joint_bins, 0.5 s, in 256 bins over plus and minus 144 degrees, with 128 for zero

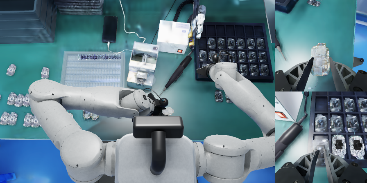R joints -64 -23 45 -110 103 40 -46, 455 -292 76, 50 1 -87, 0 -100 -1, 15. L joints 25 -49 12 -128 -82 43 23, 231 -77 88, 8 -54 -84, -96 -27 8, 36. Camera -45 48 1195, 32 0 -95, 1 -100 0

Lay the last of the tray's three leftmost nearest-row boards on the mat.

115 147 125 112 128 109 132 0 131 134 125 132 122 114 118 71
